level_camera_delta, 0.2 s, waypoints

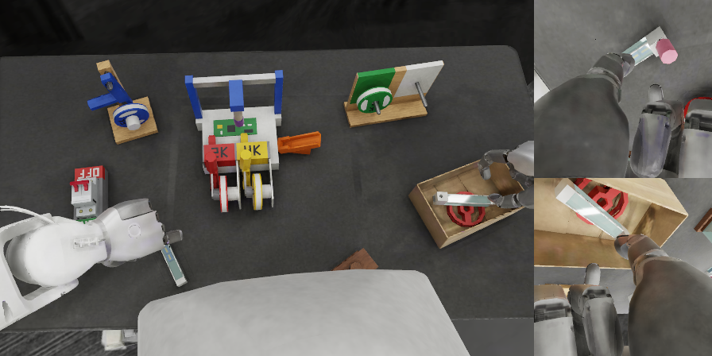R 398 741 280, -26 97 -3, 9 0 -100, 30, tips -41 -74 199, -37 -110 196, -16 -72 106, 1 -77 95, 21 -84 84. L -198 774 187, -5 97 24, 84 -9 54, 33, tips -45 74 198, -44 116 198, -17 71 106, 1 78 96, 18 81 87. Camera 840, 0 93 37, 100 0 0

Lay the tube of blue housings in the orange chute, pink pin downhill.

R500500500499501500502t500499500i500501500l500500500 L506515500498508508503t500501500i500499500r500500500
